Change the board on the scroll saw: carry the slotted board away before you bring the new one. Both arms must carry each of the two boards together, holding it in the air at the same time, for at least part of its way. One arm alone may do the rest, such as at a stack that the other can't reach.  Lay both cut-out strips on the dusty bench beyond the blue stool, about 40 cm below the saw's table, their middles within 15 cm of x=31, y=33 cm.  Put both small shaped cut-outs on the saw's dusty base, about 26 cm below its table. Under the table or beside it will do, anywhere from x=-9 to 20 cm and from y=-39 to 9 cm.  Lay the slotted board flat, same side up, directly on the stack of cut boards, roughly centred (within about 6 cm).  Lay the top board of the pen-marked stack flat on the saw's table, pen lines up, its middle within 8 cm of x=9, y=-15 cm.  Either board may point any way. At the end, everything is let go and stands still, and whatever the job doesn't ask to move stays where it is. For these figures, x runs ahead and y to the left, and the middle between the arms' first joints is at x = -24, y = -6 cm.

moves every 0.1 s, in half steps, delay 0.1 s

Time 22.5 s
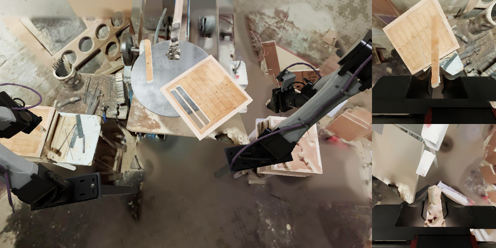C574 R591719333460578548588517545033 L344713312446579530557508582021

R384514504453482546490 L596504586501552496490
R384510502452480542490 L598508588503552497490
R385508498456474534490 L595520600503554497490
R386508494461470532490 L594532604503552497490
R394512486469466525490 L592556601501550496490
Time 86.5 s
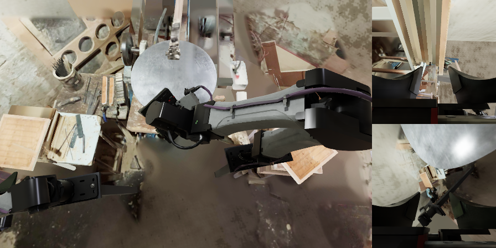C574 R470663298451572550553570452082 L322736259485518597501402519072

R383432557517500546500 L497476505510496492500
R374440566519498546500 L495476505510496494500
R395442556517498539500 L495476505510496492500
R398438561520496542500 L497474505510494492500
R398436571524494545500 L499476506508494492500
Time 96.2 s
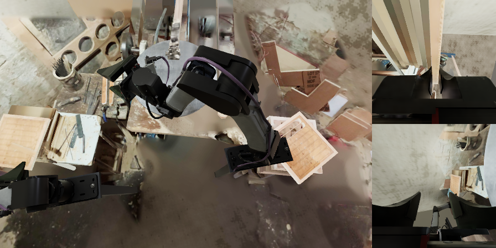C574 R435658331421521558513598483081 L327731272496514599499401514015

hold
L503500503
L503500503
L501484502
L498468501
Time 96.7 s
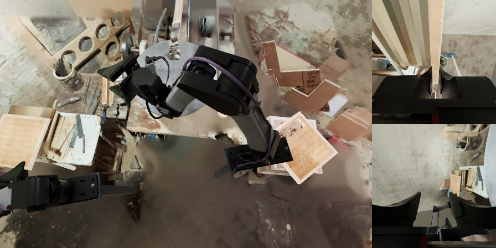C574 R435658331421521558513598483081 L327731272496514599499401514015

L498442500
L494424499
L492392508503500503490
L485366517507496506490
L493350535508496508490
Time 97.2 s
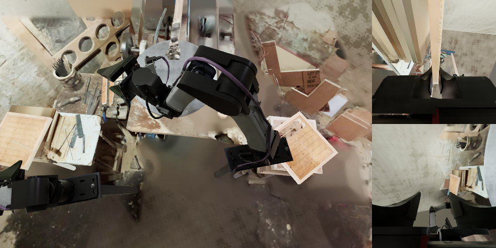C574 R435658331421521558513598483081 L330720272503519598495402519015

L500348548510496509490
L517362556510498509490
L531374559513498507490
L545386561515500508490
L550392562516500508490
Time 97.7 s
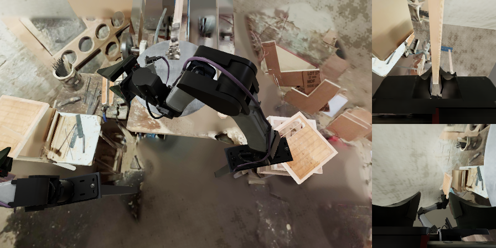C574 R435658331421521558513598483081 L339694281510523597496403523015

L543408558518502511490
L536422554519502513490
L529434550521504516490
L510448535523500514490
L513448538525504515490
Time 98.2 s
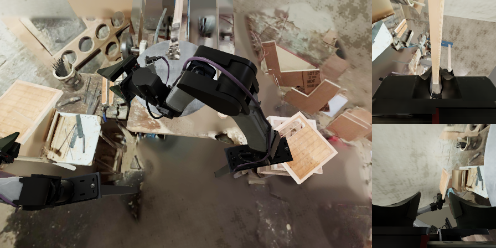C574 R435658331421521558513598483081 L355682291517527595496404528015

L520444544527506517490
L531440549527510517490
L537432557530516520490
L531432557532518520490
L519436548533516523490
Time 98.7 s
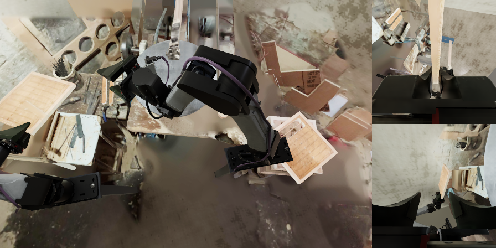C574 R435658331421521558513598483081 L366678299523529593496405530015

L523432549536520521490
L526426552537522524490
L524430545537522524490
L538416545539526524490
L548406547543530527490
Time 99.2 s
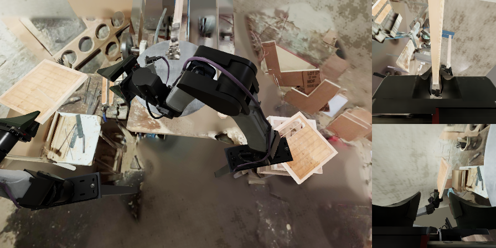C574 R435658331421521558513598483081 L375672307531526591497404528015

L565394543545534528490
L575386539549536529490
L568390525549532527490
L560394517549530527490
L545406509547526528490
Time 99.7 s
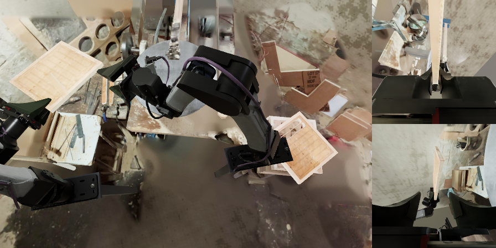C574 R435658331421521558513598483081 L391661314543518588497402521015

L536414505544524532490
L520432501541518533490
L509448498537514534490
L500462498535512533490
L498466500533510533490
